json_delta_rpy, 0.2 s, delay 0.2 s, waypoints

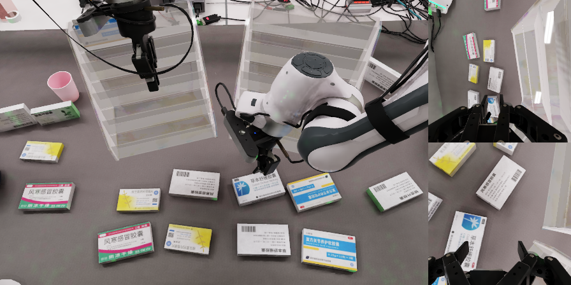R 361 -61 78, -1 27 -96, 89 44 12, 88. L 441 156 290, -37 -11 -92, 92 6 -38, 26. Camera -23 2 799, 52 3 -86, 0 -100 -4

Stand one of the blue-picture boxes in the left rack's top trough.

{"right": {"position": {"x": -50.0, "y": -52.0, "z": -20.0}, "rotation": {"roll": -2.3, "pitch": 6.5, "yaw": -11.9}}, "left": {"position": {"x": -40.0, "y": -50.0, "z": -30.0}, "rotation": {"roll": 0.6, "pitch": 8.5, "yaw": -1.4}}}
